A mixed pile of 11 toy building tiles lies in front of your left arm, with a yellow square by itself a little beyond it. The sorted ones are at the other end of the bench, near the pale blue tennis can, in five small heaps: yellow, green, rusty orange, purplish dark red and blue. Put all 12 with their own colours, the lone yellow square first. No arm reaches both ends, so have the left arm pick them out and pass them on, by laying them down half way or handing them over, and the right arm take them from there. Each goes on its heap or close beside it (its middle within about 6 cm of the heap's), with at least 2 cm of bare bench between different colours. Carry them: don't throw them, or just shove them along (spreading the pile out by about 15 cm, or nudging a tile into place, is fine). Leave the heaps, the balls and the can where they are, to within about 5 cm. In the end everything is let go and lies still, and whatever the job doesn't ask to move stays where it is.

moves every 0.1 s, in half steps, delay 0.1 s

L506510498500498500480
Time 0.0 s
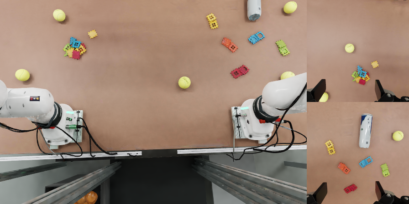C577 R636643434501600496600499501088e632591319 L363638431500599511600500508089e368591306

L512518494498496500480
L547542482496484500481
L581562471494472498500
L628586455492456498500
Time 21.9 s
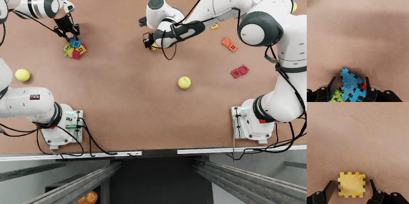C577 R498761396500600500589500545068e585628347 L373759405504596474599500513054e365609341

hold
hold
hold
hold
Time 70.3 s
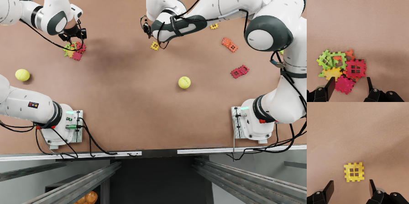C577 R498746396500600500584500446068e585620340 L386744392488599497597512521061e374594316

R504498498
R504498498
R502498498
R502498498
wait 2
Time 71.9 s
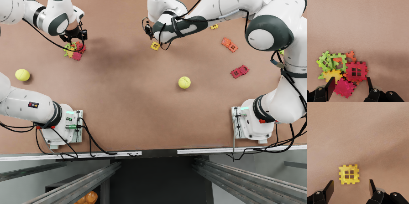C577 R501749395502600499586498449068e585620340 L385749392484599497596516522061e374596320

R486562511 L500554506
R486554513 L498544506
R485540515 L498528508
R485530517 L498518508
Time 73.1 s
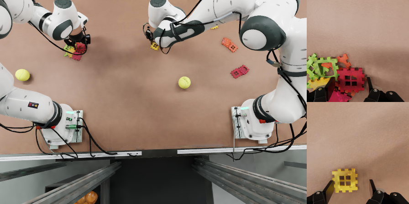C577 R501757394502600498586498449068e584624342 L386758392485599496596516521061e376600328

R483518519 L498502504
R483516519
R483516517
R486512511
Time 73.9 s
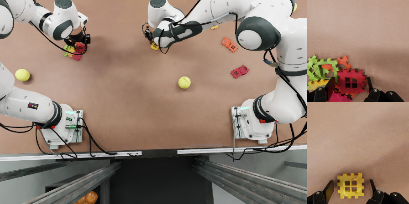C577 R499760397500600500586500450068e582627343 L385758393484599497596516521061e377601329

R502496496
R504496496
R506496496
R506496498
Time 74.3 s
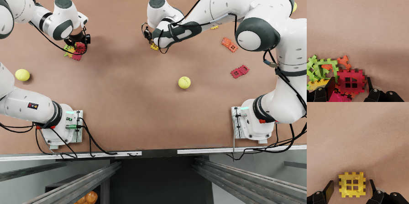C577 R499760397500600500586500450068e582627343 L385758393484599497596516521061e377601329

R506496496
R506496496
R504496496
R504496496
R504496496500502500460 L500500500500500500460
R504496496500502500460 L500500500500500500460
R504496496500502498460 L500500500500500500460
R506498494500502498460 L500500500500500500460
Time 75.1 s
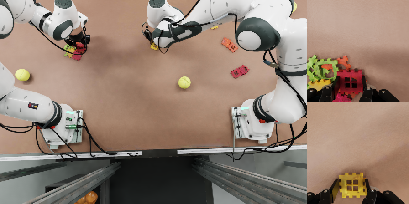C577 R499759397500600500586501450040e582627343 L385758393484599497596516521044e377601329

R506502494500502498460 L500500500500500500460
R506506492498502498472 L500500500500500500460
R504504496500502500482
R504504496
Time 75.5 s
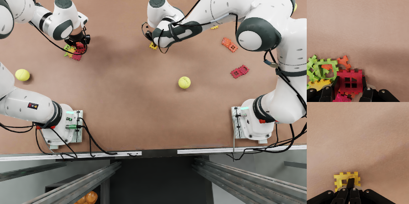C577 R499759397500600500586500450001e582626343 L385758393484599497596516521044e377601329

R502504498
R502504498
hold
hold
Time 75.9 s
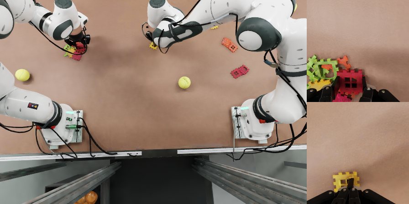C577 R499759397500600500586500449000e582626342 L385758393484599497596516521044e377601329

hold
hold
hold
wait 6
R500492500500500500540
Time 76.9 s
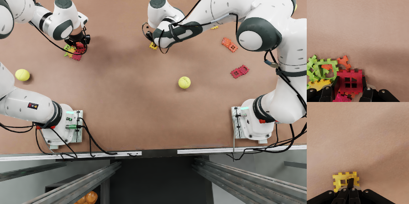C577 R499759397500600500586500449000e582626342 L385758393484599497596516521044e377601329

R498480500500500500540
R498446500500500500540
R498414502498500500540
R496406502498500500540
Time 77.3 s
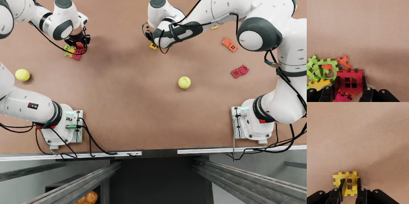C577 R499757397500600501586501449037e583624342 L385758393484599497596516521044e377601329

R498406498498500498531
R498432494496500500518
R498456490496500500506
R498474490
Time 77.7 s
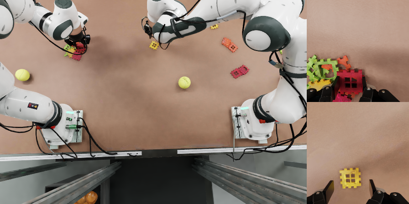C577 R499748398500600502586501449068e585620340 L385758393484599497596516521044e377601329

R496480490
R494480492
R492478494
R494478496
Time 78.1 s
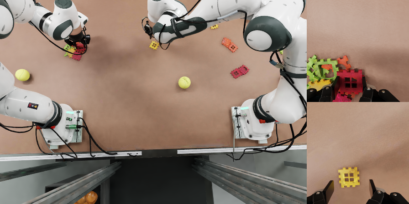C577 R500748397500600501586500449068e585620339 L385758393484599497596516521044e377601329

R494482498
R496488502
R496496504
R498502506
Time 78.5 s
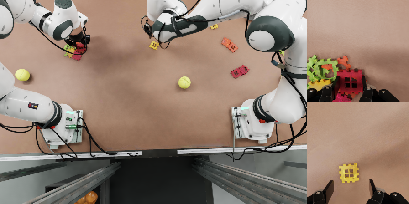C577 R499745396501600500586500448068e586618339 L385758393484599497596516521044e377601329

R498504506
R498506506
R496506504
R496506502
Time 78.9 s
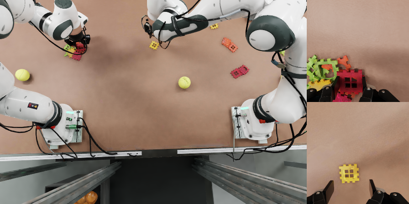C577 R500745397500600500586500449068e586618339 L385758393484599497596516521044e377601329

R494506502
R496506502
R496506502
R498504502
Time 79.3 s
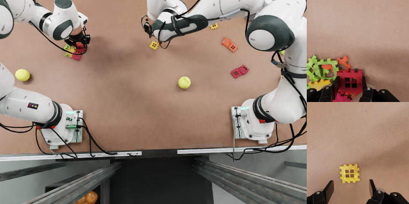C577 R499746397500600500586500449068e586619339 L385758393484599497596516521044e377601329

hold
hold
hold
hold
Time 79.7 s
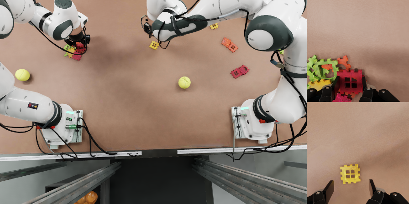C577 R499746397500600500586500449068e586620340 L385758393484599497596516521044e377601329

R496508502500496500500
R490516504500492500500
R490534504500494500500
R490550506
R494558506
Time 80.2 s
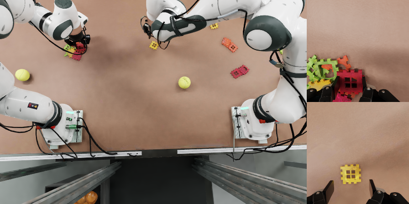C577 R498748397500600499587499451068e585621340 L385758393484599497596516521044e377601329

R492560506
R492550510
R492540510506498502500
R494528512506498502500
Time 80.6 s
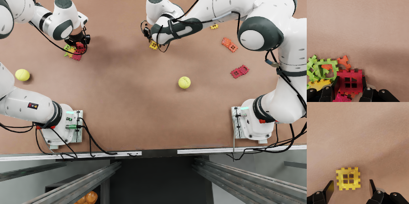C577 R498757396501600497587498451068e583625343 L385758393484599497596516521044e377601329

R494518512506498502500
R495512514508498500500
R495510514508498500500
R496510512508498500500
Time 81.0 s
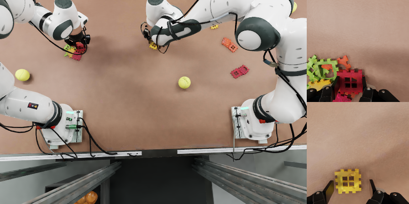C577 R498759396501600497587498451068e582627343 L385758393484599497596516521044e377601329

R496510512508498500500
R496508512508498500500
R496508512508498500500
R496506512508498502500
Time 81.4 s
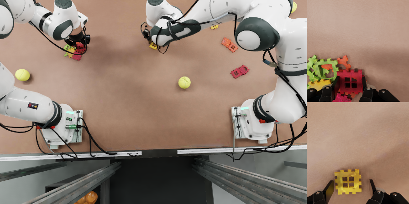C577 R498759396501600496587498451068e582628344 L385758393484599497596516521044e377601329

R496506512508498502500
R500504510508498500500
R504504506506498498500
R504502502
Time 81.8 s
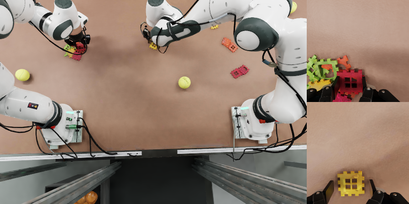C577 R497760398500600499588500452068e581628343 L385758393484599497596516521044e377601329

hold
hold
R504498500
R504498500
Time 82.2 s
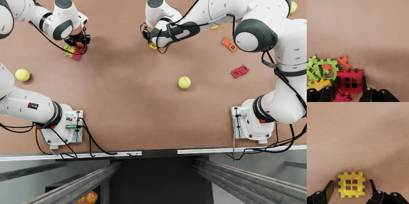C577 R497760398500600500588500453068e581628343 L385758393484599497596516521044e377601329

R504498498
R502498498
R502498498
R502498498
R502498496
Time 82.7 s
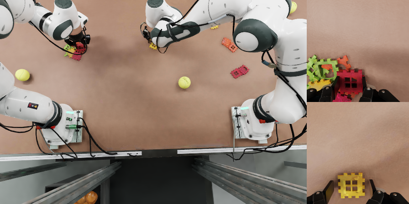C577 R497760398500600500588500452068e581628343 L385758393484599497596516521044e377601329

R502498496500500500460
R502498498500500500460
R502498498500500500460
R502496498500500500460
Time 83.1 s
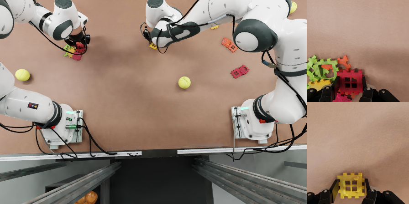C577 R497760398500600500588500452043e581628343 L385758393484599497596516521044e377601329

R502498498500500500460
R500498498500500500460
R500496498500500500460
hold
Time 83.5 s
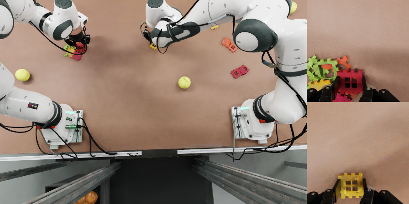C577 R498760398500600500588500452043e581628343 L385758393484599497596516521044e377601329

hold
hold
hold
hold
hold
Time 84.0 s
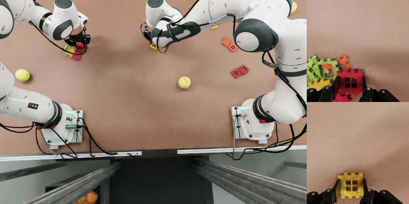C577 R498760398500600500588500452043e581627343 L385758393484599497596516521044e377600329

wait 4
R500494500 L500490500
R500488500 L500482500
R506458502 L504450500
R510430504 L506420498
R538414513 L536410497
R565408522 L562408496
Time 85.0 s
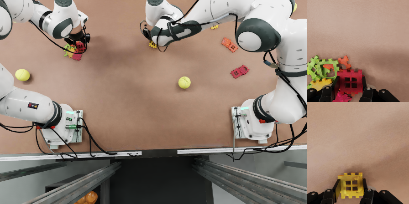C577 R497755399500600502588501452043e583625342 L386755394483599497596517521044e377599327

R609432538 L610432494498498494490
R640460551494498500490 L648458491498498494490
R662484560492496500490 L676478492498498492490
R666496564492496502490 L692492493498496492490
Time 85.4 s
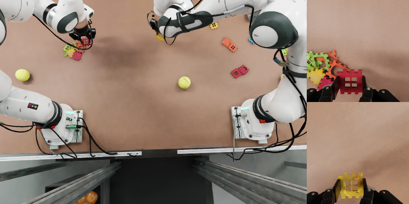C577 R514745407502600503587499451043e592616341 L403745395485599499597515520044e379597321

R660500564494496504490 L696500497496496490490
R654498564496494506490 L694506503496496490490
R652496564496494506490 L694510505496496488490
R650494565496494506490 L694510507496496488490
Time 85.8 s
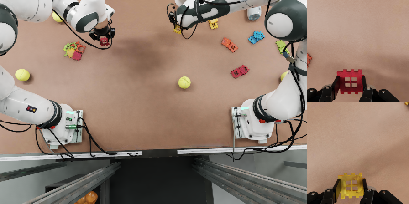C577 R539745418503600501588498452043e602611343 L432744395490599501597510520044e386599323

R650494567496496506490 L694510505494496488490
R650494569498496506490 L696508505494496488490
R648494569498496508490 L696506505494496490490
R648496569498496508490 L698506505494496490490
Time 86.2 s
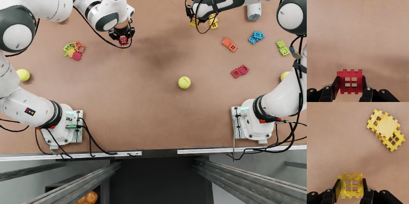C577 R563745429503600500588497453043e610609345 L459744396496600502598504520044e395606329

R638498567498496508490 L696512503494496492490
R630502565500496506490 L694516503494496494490
R596516554500496506490 L668536502494496496490
R568532543500496506490 L644552503494496498490
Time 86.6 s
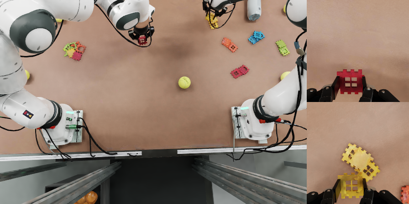C577 R585745438503600500588497453043e617609348 L485745396499600502598500521044e405615334

R531546527500496508490 L596566501494498498490
R507558520500496508490 L560574504
R495558516498498508490 L530564505
R493552514498498506490 L518550505
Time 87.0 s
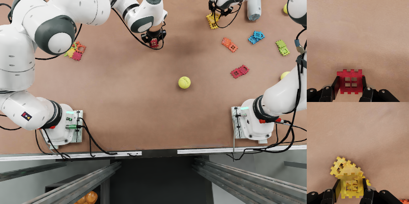C577 R590750439503600500588498453043e619611350 L496755396500600500598500521044e413625338

R493536516500498506490 L516530505
R493524520500498506490 L516514501
R493514522500498506490 L516504501
R495510522500498506490 L514500499
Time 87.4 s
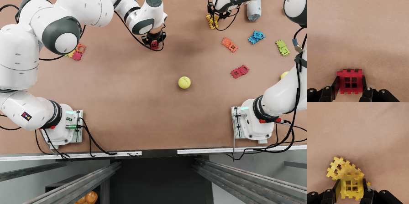C577 R590754439503600500588498453043e618612352 L496759397500600499598500522044e414628340

R495510522500498506490 L514500499
R495510522500498506490 L514502497
R495510520 L512502496
R497508518 L512502496
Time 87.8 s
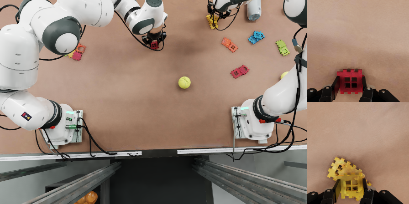C577 R589754440501600500589499454043e618613353 L497759397500600500598500522044e415628339

R498508512 L510502496
R498504506 L506502498
hold
R500496496
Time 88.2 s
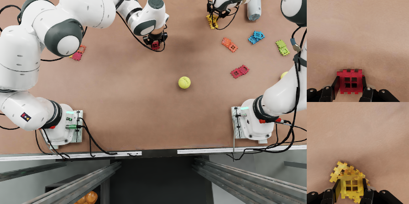C577 R589756442500600500589500454043e618615354 L498759397500600501598500521044e416629339

R500494496
R500496496
R500496496
R500496494
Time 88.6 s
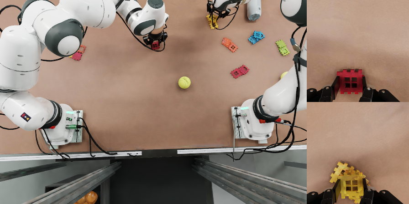C577 R589756442500600500589500454043e618615354 L498759397500600500598500522044e416629339

R500496496
R500496496
R500496494
R500494494500500500525 L500498500500500500518
R500494494500500500525 L500498500500500500518
R500496494500500500525 L500498500500500500518
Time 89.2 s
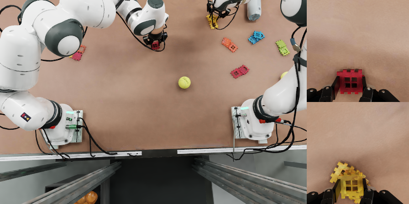C577 R589756442500600500589500454049e618615354 L498759397500600500598500522050e416629339

R500496494500500500520 L500498498500500500511
R500492492500500500507 L500492498
R500486492 L500484498
R498460492 L494452498
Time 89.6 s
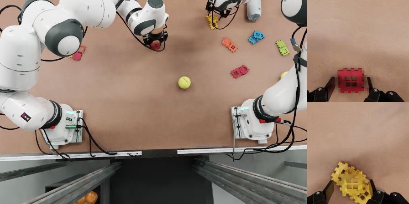C577 R589755442500600500589500454068e618614353 L498759397500600500598500522061e416628338

R496436492 L490420498
R475428479498496500500 L458398492498502502500
R457430466498494498500 L424388487498506504500
R420454447498488498500 L373412479498510506500
